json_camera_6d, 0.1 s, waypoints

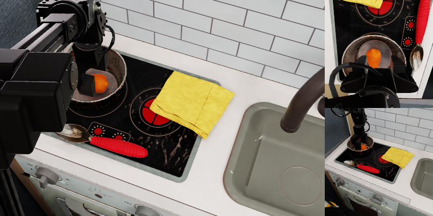R -111 -50 676, 1 54 84, -28 81 -51, 41. Camera 610, 0 -52 -85
{"arm": {"position": [-0.111, -0.050, 0.676], "rotation": [0.960, 0.231, -0.159, -0.281, 0.810, -0.515], "gripper": 0.041}}

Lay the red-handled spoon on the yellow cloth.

{"arm": {"position": [-0.105, -0.059, 0.644], "rotation": [0.959, 0.237, -0.158, -0.285, 0.822, -0.493], "gripper": 0.042}}
